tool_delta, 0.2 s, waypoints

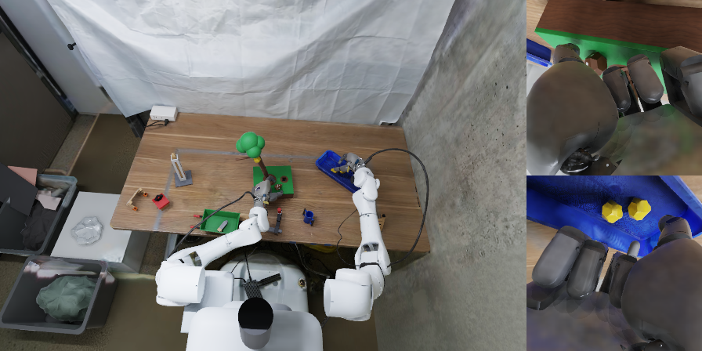R 398 1230 798, -40 90 19, -58 -8 -81, 38, tips -32 -143 236, -29 -189 237, -7 -141 131, 15 -145 126, 32 -145 125. L 89 1232 673, 54 76 36, -55 -1 84, 52, tips -52 131 239, -52 193 240, -17 134 146, 1 139 144, 16 149 121. Camera 1299, 2 86 51, 100 -2 0

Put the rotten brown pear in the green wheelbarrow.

R500500500500500500503t500499500i500501500m500500500 L500501502500500500499i500500500
